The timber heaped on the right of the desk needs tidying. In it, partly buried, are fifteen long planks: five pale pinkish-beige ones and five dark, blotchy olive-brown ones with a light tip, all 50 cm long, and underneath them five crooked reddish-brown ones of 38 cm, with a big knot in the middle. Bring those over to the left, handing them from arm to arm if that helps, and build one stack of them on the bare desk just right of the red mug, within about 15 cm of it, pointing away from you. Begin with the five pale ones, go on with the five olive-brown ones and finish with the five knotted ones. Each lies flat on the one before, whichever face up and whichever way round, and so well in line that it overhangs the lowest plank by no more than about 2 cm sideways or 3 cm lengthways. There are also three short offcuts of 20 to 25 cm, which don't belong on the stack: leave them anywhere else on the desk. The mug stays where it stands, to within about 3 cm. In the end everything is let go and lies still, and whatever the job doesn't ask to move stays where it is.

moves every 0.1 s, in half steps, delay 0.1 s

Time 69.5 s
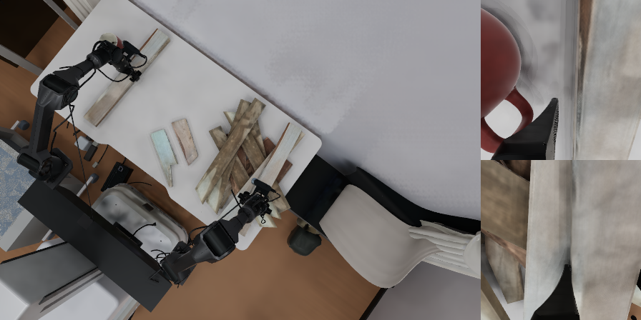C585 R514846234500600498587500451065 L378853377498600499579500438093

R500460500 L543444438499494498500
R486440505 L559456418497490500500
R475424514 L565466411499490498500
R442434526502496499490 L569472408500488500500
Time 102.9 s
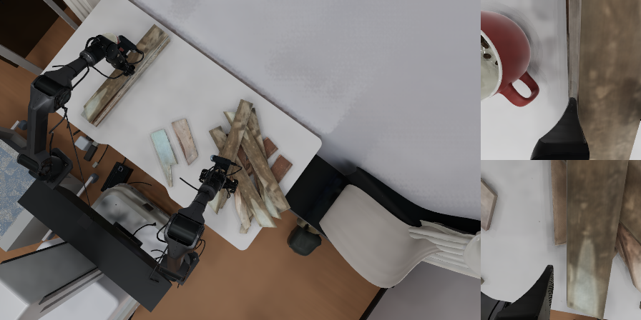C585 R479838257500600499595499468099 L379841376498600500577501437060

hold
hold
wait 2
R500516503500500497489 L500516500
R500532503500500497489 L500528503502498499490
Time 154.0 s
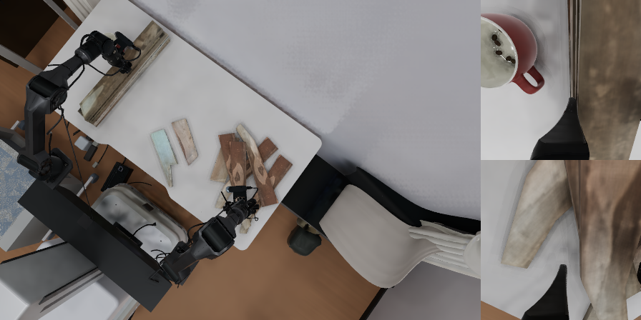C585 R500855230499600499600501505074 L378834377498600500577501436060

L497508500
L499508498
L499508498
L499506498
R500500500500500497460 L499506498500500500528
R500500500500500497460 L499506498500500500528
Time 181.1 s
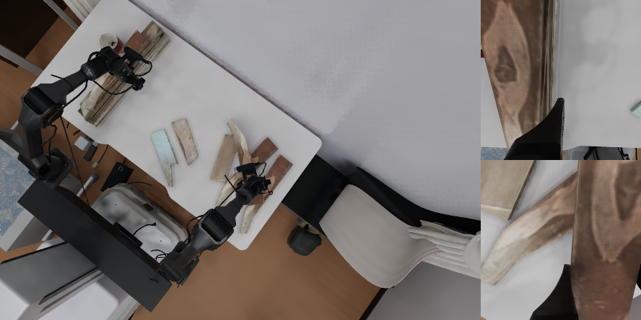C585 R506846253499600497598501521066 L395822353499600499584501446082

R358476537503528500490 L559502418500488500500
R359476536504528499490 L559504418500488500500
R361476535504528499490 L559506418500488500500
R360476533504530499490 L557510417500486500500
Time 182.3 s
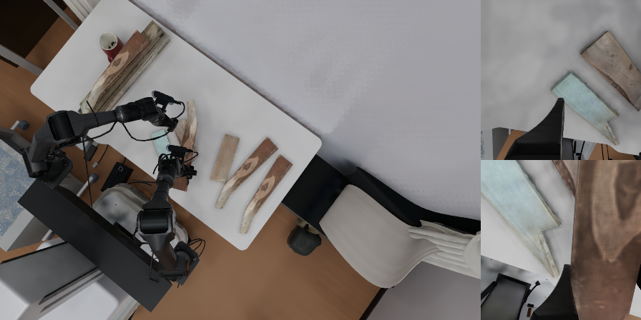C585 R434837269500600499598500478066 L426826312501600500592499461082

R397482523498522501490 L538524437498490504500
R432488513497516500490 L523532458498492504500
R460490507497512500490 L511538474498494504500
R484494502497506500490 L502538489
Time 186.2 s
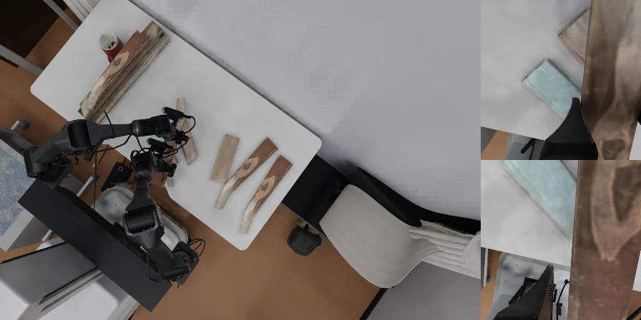C585 R420834272500600499595499467099 L431837303498600498594501466054

R524470485 L489490516502502499490
R542468473499504498500 L477486530502504499490
R577486452496508498500 L453478558500508500490
R603504437494510499500 L434472585501512502490
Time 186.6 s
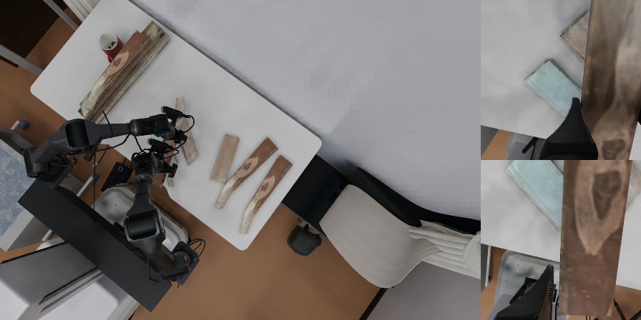C585 R424829270500600500594500466099 L429835305499600498593501465054

R623524430496510498500 L417466605501516502490
R628532431499510498500 L408462614503518500490
R628536434500510500500 L405460617503518500490
R630536433502510499500 L404460615501518502490
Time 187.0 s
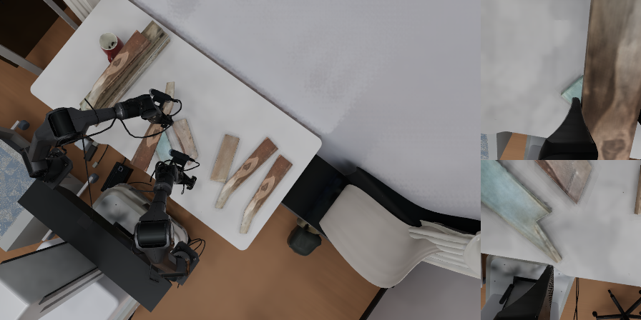C585 R445832258500600497591498460099 L415829323499600498591500458054

R630534433502510499500 L404462615502520503490
R630534433502510499500 L403464613502520503490
R630534433502508499500 L397470610501520504490
R628536431500508500500 L395476609499520506490
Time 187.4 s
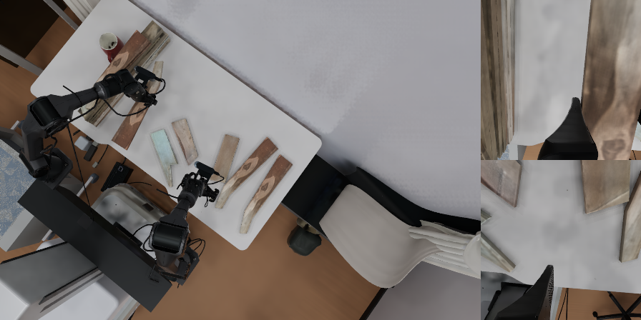C585 R467837247500600498589499454099 L402823343500600500587500450054

R628538427500510500500 L396486611499520506490
R625542423498510501500 L398490614501520504490
R625542423498510501500 L405500607501520504490
R624540425498510501500 L409510599499520506490
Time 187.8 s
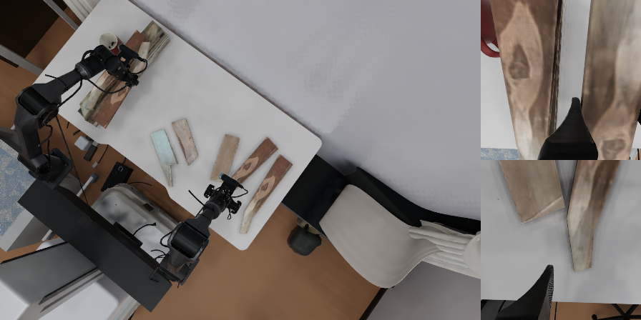C585 R488843235500600498586499448099 L386819362501600502582500443054

R620534437500510500500 L428512571496516505490
R612532443500508500500 L444512549496512505490
R586526458500506500500 L467510522495508504490
R560522467 L484510505495504504490
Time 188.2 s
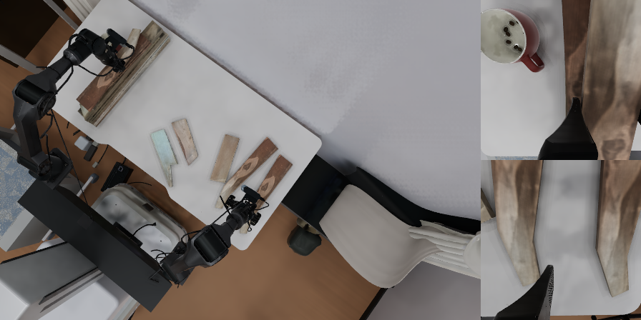C585 R507847226501600499583499444099 L377820374500600502578501438054

R528514481 L492510496495502504490
R507510490 L494510495495502504490
R498508494 L494508495495502504490
R496508495 L494510495495502504490
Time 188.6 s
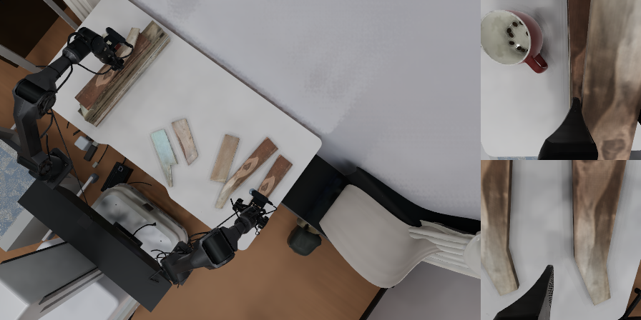C585 R510848224501600500583499444099 L376820374500600502578501437054

R496508495 L495508494
R496508495 L496504498
R498506497
R499502498
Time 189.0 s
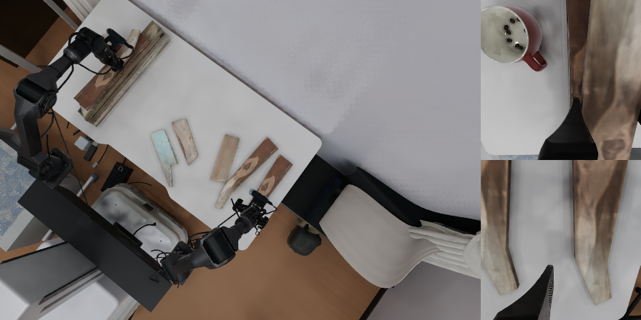C585 R510849224500600499583500444099 L376821373499600500577501437054

hold
hold
hold
R501516502500502500474 L501514502502498499490
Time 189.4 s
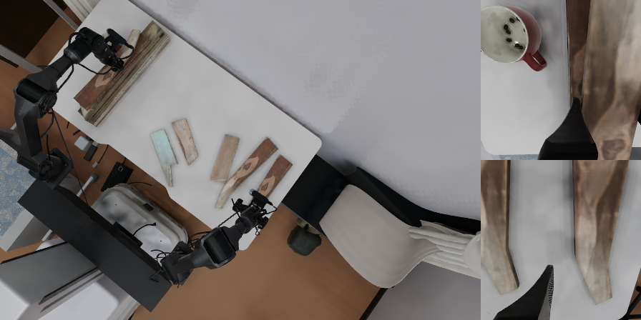C585 R510849224500600499582500443099 L376821373499600500577501437054

R503532500499502498474 L500526503
R504530502499502498485 L500526503
R505528504 L500526503
R510524507 L500522503
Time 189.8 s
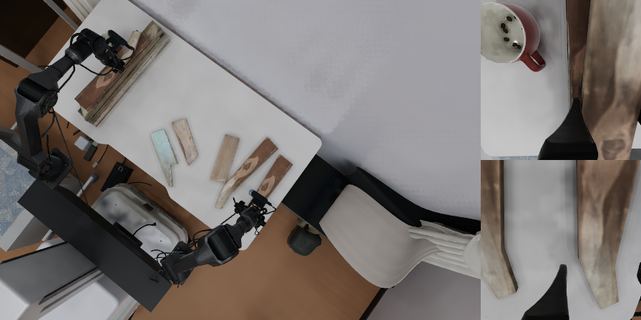C585 R509854223497600497582501442074 L376824373498600499577501437054

R510524507 L501520502
R508522507 L501518502
R508520507 L500516503502498499490
R508516507 L500514503
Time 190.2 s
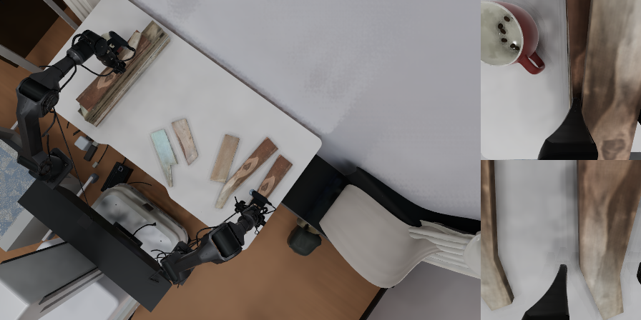C585 R509858223497600497582501442073 L376826373498600499577501436054

R508516507 L500512503
R508516507 L500510500
R508514507 L499510498
R506508508 L499510498
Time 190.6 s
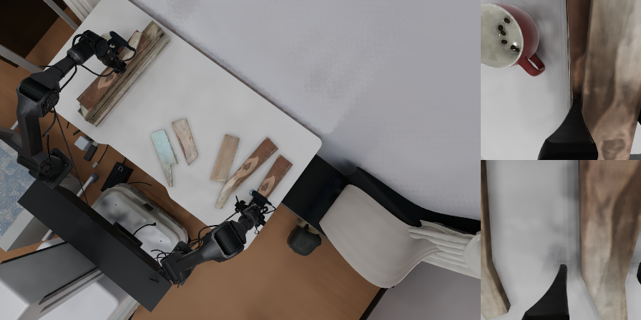C585 R509860223497600497582501442073 L376826373499600500577501436054

R506502508 L499510498
R505500506 L499510498
R506500505 L499510498
R506500505 L499508498
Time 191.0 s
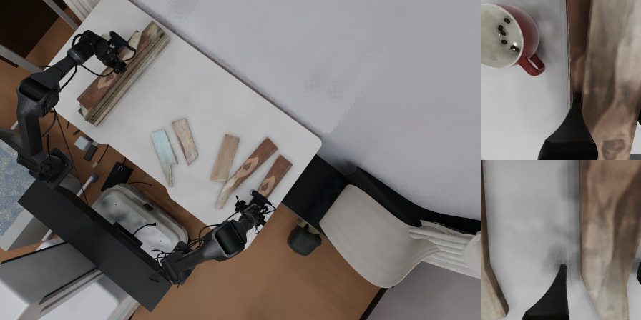C585 R510861223498600498582500442073 L376826373499600500577501436054

R504500505 L500508500
L499508498
L499508498
L500508500
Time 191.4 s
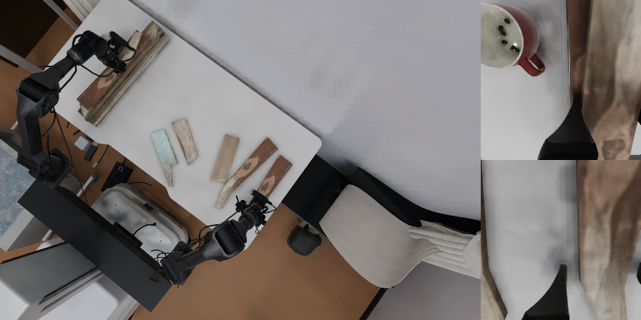C585 R511861223499600498582499442073 L376826373499600500577501436054

L500508500
L499508498
R499500498500500500460 L499508498500498500535
R499500498500500500460 L500508500500498500535
R499500498500500500460 L500506500500498500529
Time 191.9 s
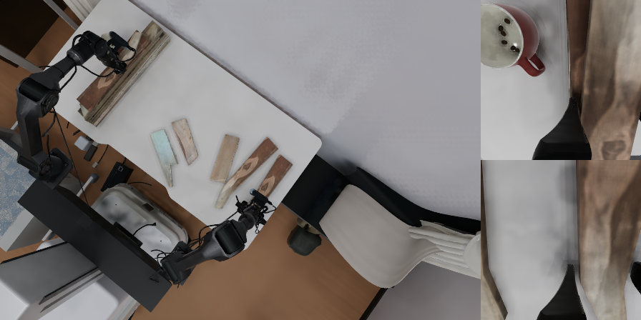C585 R511861224500600498582499442048 L376827374499600501578501437079

R499500498500500500460 L496504498498500501509
R499500498500500500460 L498494501
R499500498500500500460 L500488503
L500488503
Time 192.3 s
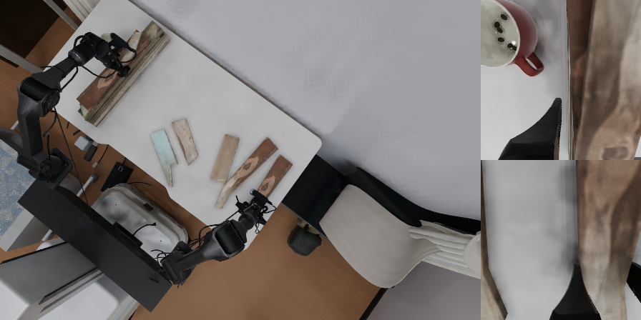C585 R511861224500600498582499442048 L376829373499600500578501437087

L500482503
L502472503
R498498501 L509456496
R498494501 L515440486502498499500
R497478500 L532442463502494499500
R497460500 L548448444500492500500
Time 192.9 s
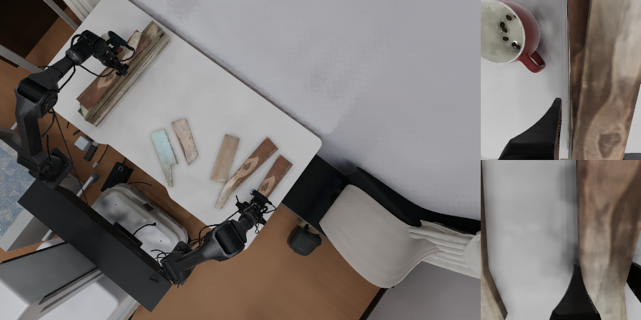C585 R510860223500600498582499442048 L377822372499600501579501439087

R481440512500498503490 L562468423499492498500
R466428521 L567486410497490500500
R427436540500494503490 L567494407497490500500
R401448552500494503490 L571496409498488501500
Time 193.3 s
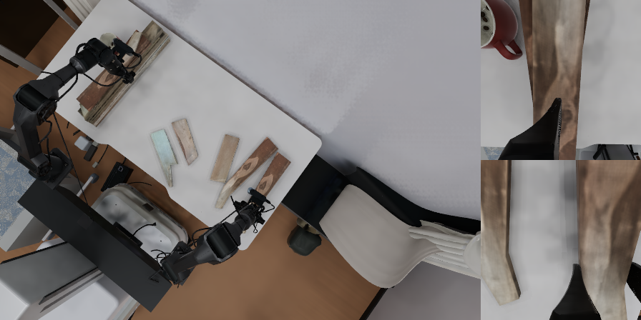C585 R506851226500600498583499444048 L386819359498600499582501443087

R378460564500492503490 L572496413502488499500
R369464569500492503490 L573498415502488499500
R366466571501492502490 L572502413500488497500
R366468571500492500490 L571504414500488497500
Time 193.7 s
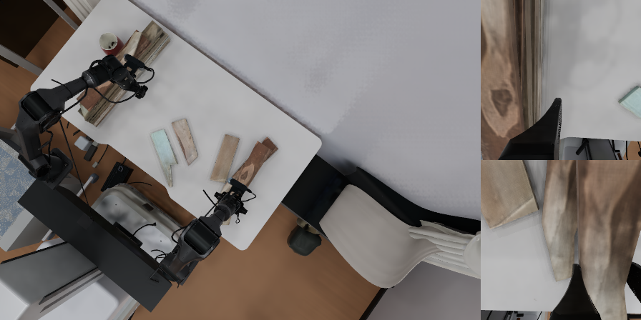C585 R485845237499600498587500450048 L398820344498600498586501449087

R367468570500492500490 L571506414502488499500
R366466568500492500490 L572506413502488499500
R366466568500492500490 L572510413500488497500
R368464574500492500490 L572514413499488498500
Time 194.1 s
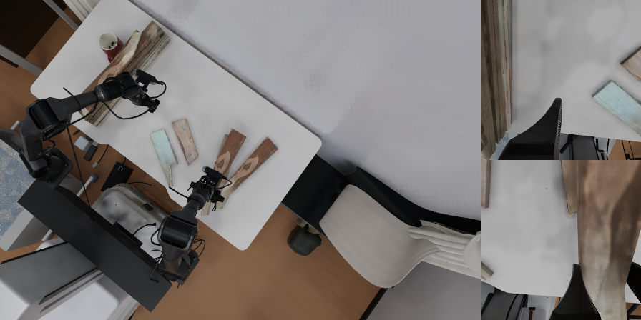C585 R462842248499600497590499456048 L409820330498600498589501454087

R368462581503492500490 L573516415500488500500
R368460581503492500490 L572514413500488500500
R366462578503492500490 L571514412500488500500
R365466574500492500490 L570514410498488501500
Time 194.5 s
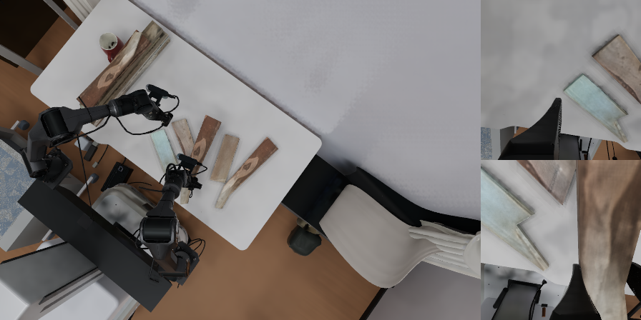C585 R440836261500600499593500463048 L421823317500600499592500460087

R381470565498494501490 L559518418498490501500
R395472557497494500490 L550520427498490501500
R427478540 L533528448498494501500
R455484526 L521536464
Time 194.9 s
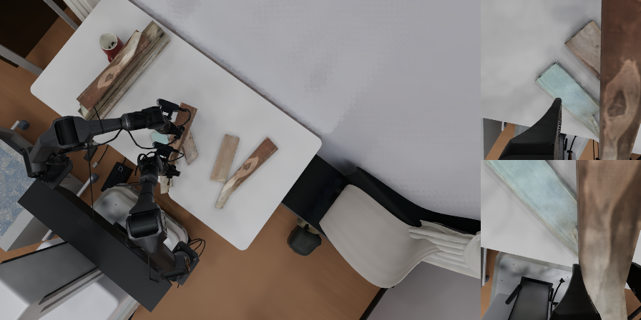C585 R422833270500600499595500467048 L431826306500600499594499465087

R480490513 L510540480
R493492508 L507540490
R498492507 L508532494
R500492507 L505524494
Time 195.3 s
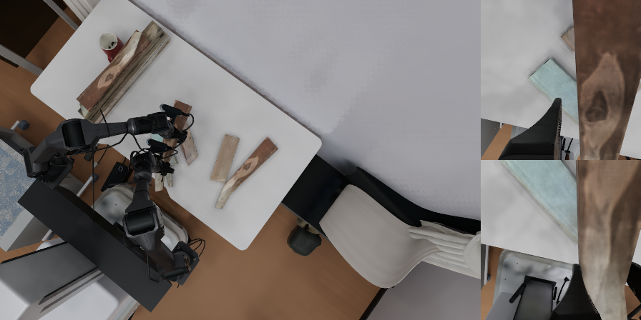C585 R420833271500600497594499467048 L431831304499600499594501465087

R499490508 L502516493
R499492506 L501510492
R500496503 L501508492
L500508493
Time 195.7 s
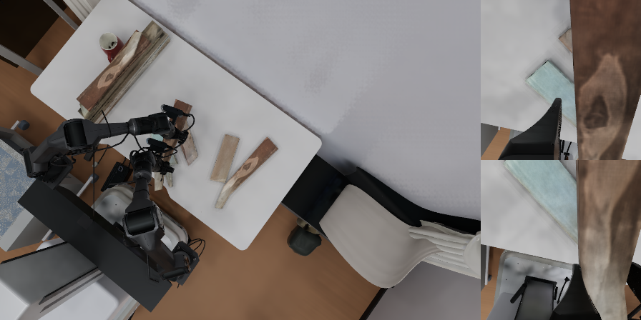C585 R419832272500600497594499466048 L431832304499600499594500465087

L500508493
L500508493
L500506493
L501504494
hold
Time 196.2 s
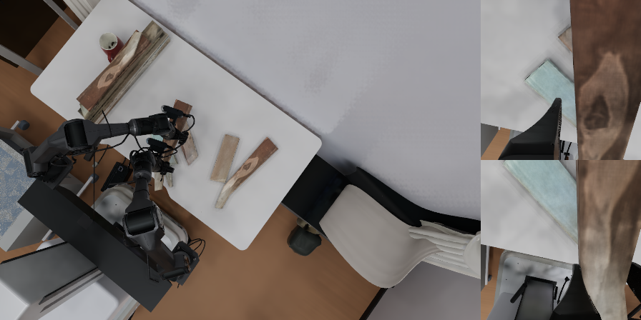C585 R419832272500600497594499466048 L431833303499600499594501465087

hold
hold
hold
L500500500500498500460
L500500500500498500460
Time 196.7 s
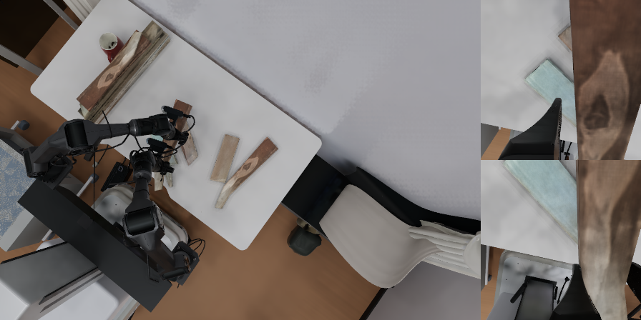C585 R419832272500600497594499466048 L431834303499600499594501465074

L500500500500498500460
L502498499500500500460
L502498499500500500460
L502498499500500500460
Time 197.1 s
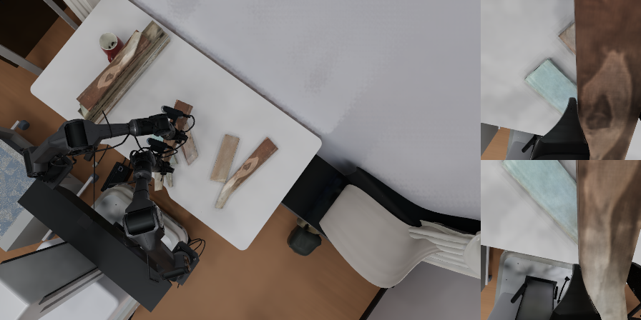C585 R420832272500600497594499466048 L431834303499600499594501466060

hold
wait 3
R500498500500498500540
R500498500500498500540
R498498501500498500540
